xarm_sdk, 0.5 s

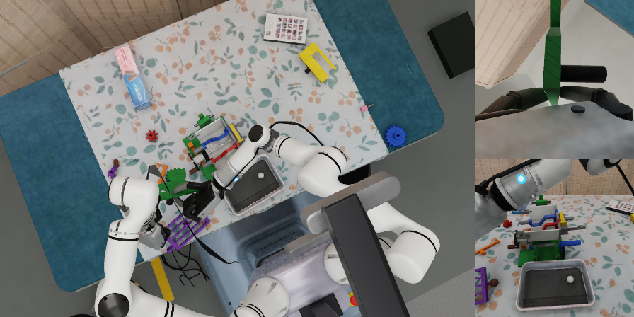R 359 226 215, 64 77 4, -58 51 -64, 7, tips -11 80 127, -9 113 133, -17 87 82, -34 86 77, -53 91 74. L 337 281 278, 51 -38 -77, -59 50 -63, 19, tips -5 73 133, -4 117 140, 7 85 85, 25 87 81, 44 93 78. Camera 255 77 1385, 10 -5 -99, -44 -90 0
right.set_servo_cartesian([358.5, 225.6, 214.7, -86.2, 50.3, -36.6])
right.set_gripper_position(59)
right.move_thumb(-10.9, 80.3, 127.1)
right.move_index(-9.0, 113.3, 132.7)
right.move_middle(-16.5, 86.5, 81.5)
right.move_ring(-34.4, 86.2, 76.8)
right.move_little(-53.4, 91.1, 73.5)
left.set_servo_cartesian([336.7, 280.8, 277.8, -140.7, 1.8, -129.1])
left.set_gripper_position(161)
left.move_thumb(-5.3, 73.1, 132.9)
left.move_index(-3.5, 117.1, 139.7)
left.move_middle(7.2, 85.4, 85.2)
left.move_ring(25.1, 86.7, 80.7)
left.move_little(43.6, 92.7, 78.2)

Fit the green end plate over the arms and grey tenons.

right.set_servo_cartesian([351.0, 198.4, 203.7, -94.1, 58.8, -51.8])
right.set_gripper_position(0)
right.move_middle(-16.6, 86.5, 81.6)
left.set_servo_cartesian([317.6, 285.8, 273.3, -140.0, 3.3, -116.6])
left.set_gripper_position(265)
left.move_thumb(-5.3, 70.7, 133.6)
left.move_index(-3.6, 119.5, 140.6)
left.move_little(43.6, 92.7, 78.1)
